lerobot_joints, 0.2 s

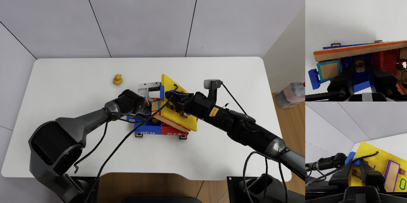R joints 35 72 -38 -54 -23 95, 278 -33 294, 57 79 -25, 41 -53 -74, 21. L joints -40 106 -65 -6 32 -36, 305 34 88, 21 -27 -94, -2 -96 27, 29. Camera 12 8 854, 40 3 -92, 0 -100 -4
{"right_j1.pos": 34.8, "right_j2.pos": 71.8, "right_j3.pos": -38.1, "right_j4.pos": -53.8, "right_j5.pos": -23.2, "right_j6.pos": 95.0, "right_grip.pos": 22, "left_j1.pos": -40.4, "left_j2.pos": 106.4, "left_j3.pos": -64.6, "left_j4.pos": -6.2, "left_j5.pos": 32.2, "left_j6.pos": -35.6, "left_grip.pos": 29}

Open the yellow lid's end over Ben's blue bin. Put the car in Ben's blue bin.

{"right_j1.pos": 35.0, "right_j2.pos": 72.0, "right_j3.pos": -37.9, "right_j4.pos": -53.1, "right_j5.pos": -22.3, "right_j6.pos": 95.1, "right_grip.pos": 0, "left_j1.pos": -40.3, "left_j2.pos": 106.4, "left_j3.pos": -64.9, "left_j4.pos": -6.2, "left_j5.pos": 32.4, "left_j6.pos": -35.5, "left_grip.pos": 44}
